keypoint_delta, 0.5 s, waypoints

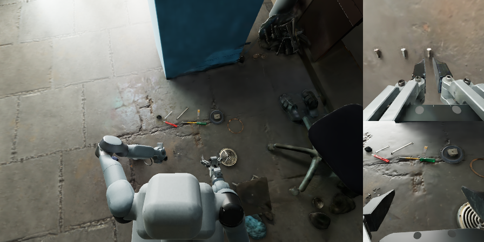R 192 1327 219, -11 59 80, 99 -2 15, 101. L -159 1540 200, -1 100 0, 100 1 0, 12. Camera 1554, 0 94 33, 100 0 0

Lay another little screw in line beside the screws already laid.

L588485598502501487499501516
